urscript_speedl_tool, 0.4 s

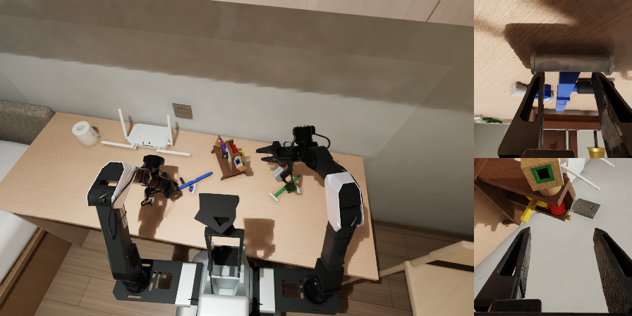R 105 767 527, -84 46 27, -47 -88 4, 49. L -245 972 488, 43 87 25, -51 1 86, 38. Camera 989, 1 83 56, 100 -2 0

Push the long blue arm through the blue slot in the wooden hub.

speedl(in_tool([0.000, 0.000, 0.000, 0.00, 0.00, 0.00]), a=5) # right
rq_move(120) # right
speedl(in_tool([-0.001, -0.001, 0.000, 0.00, 0.00, 0.00]), a=5) # left
rq_move(158) # left
